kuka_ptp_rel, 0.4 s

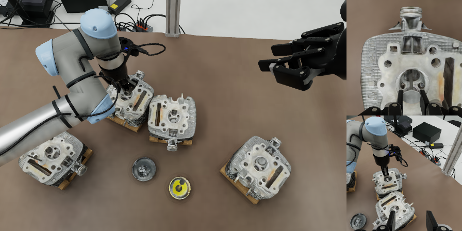R joints 63 -65 133 -74 124 23, 475 -208 519, 45 55 -70, 77 -63 0, 43. L joints -48 -141 -75 -91 -121 -32, 606 148 136, -1 -2 -100, -37 -93 2, 26. Camera 210 -29 846, 40 -1 -92, 4 -100 3

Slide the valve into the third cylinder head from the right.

R: GRIP(43.4)
L: PTP_REL {A1 0.17, A2 -0.32, A3 1.24, A4 -1.00, A5 0.09, A6 -0.15}
L: GRIP(0.1)
